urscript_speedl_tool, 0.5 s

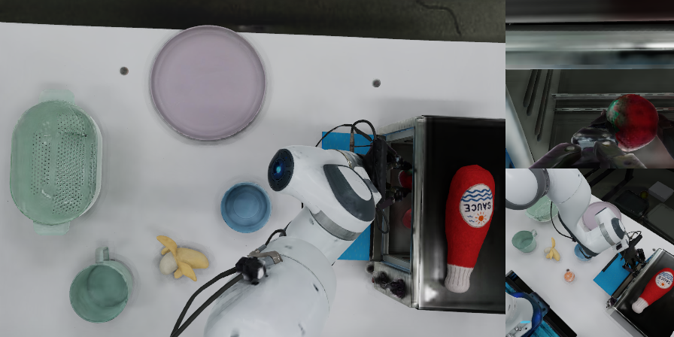R 377 965 23, 78 62 -5, -6 0 -100, 37. Camera 1063, 4 100 5, 100 -4 0

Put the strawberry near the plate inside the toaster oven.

speedl(in_tool([-0.027, 0.001, 0.088, 0.00, 0.00, 0.00]), a=5)
rq_move(237)
